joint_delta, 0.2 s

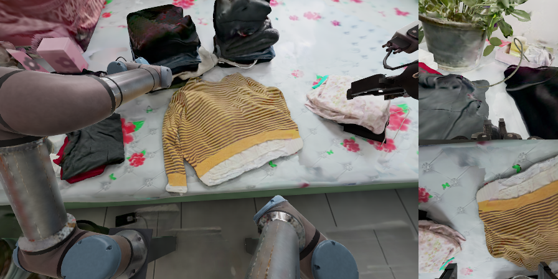R joints 44 -126 110 -94 -70 -41, 374 -373 420, 48 1 -88, 1 100 2, 88. L joints 81 -51 86 -84 -39 33, 607 550 89, -27 83 -49, 91 39 16, 10. Camera 66 4 756, 47 1 -88, 2 -100 -1

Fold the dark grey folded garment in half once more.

L473412602444552372491
